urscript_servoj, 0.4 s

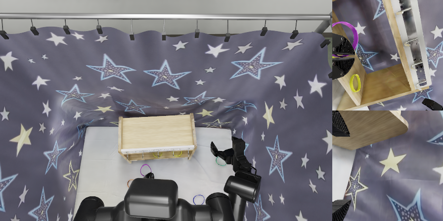R joints 23 -11 -31 -153 1 73 46, 362 -339 336, 77 21 -61, 24 -97 -3, 105. L joints 39 24 -30 -94 -31 -36 33, 201 41 211, 91 -42 0, -40 -86 -32, 4. Camera 65 -43 1498, 37 -1 -93, -2 -100 0
servoj([0.4027, -0.1923, -0.5422, -2.6717, 0.0200, 1.2683, 0.8029]) # right
rq_move(0) # right
servoj([0.6860, 0.4146, -0.5301, -1.6333, -0.5365, -0.6307, 0.5800]) # left
rq_move(245) # left

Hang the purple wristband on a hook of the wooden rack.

servoj([0.5356, 0.4029, -0.5420, -1.5441, -0.9099, -0.7486, 0.8192]) # left
rq_move(255) # left
